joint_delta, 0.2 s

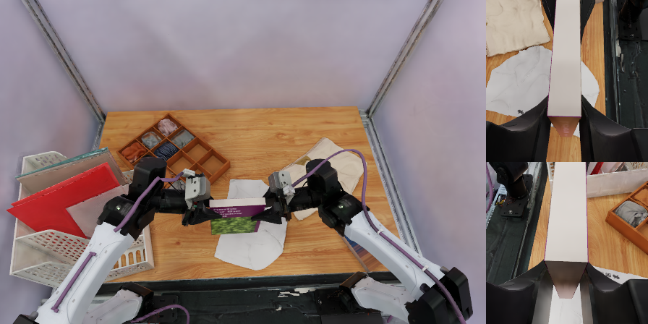R joints 31 68 51 -7 -62 -21, 196 -25 254, -8 98 -20, 100 8 -1, 25. L joints -24 63 62 -36 58 33, 195 73 283, 3 -95 -32, -100 -4 2, 20. Camera -90 32 979, 52 -4 -85, -4 -100 2

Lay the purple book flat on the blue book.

R501498487511517504475 L501500499504496499480
